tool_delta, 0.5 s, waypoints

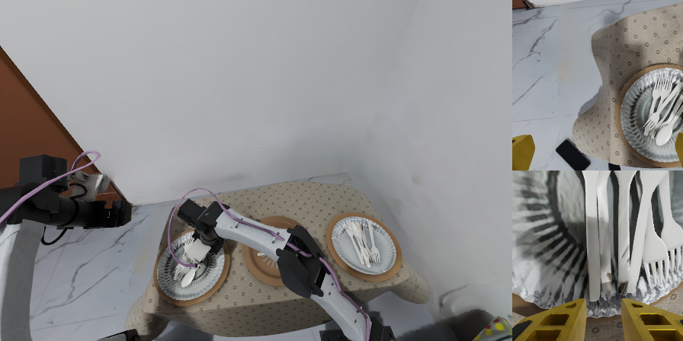R -181 723 329, -25 96 12, -84 -28 46, 23. L -403 492 305, -4 88 46, 100 1 8, 94. Camera 795, -1 73 69, 100 2 0

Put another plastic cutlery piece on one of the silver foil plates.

R423386447524491560499 L500500500500500500501
